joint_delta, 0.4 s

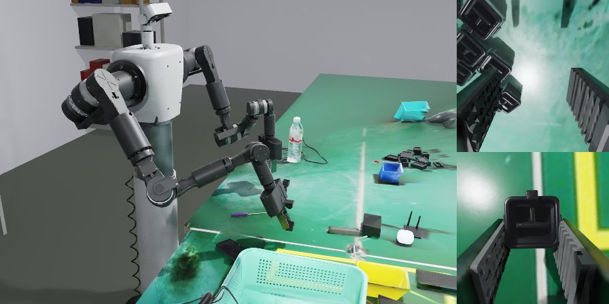R joints -50 76 51 -86 21 88 35, 624 -210 73, 43 2 -90, 3 -100 -1, 29. L joints -109 -90 139 -112 -13 124 80, 443 244 83, 4 4 -100, -71 71 0, 45. Camera 950 -1675 877, -32 88 -34, 94 35 0

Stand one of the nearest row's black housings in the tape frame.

R512420568574570435390495 L490527607513478420734498
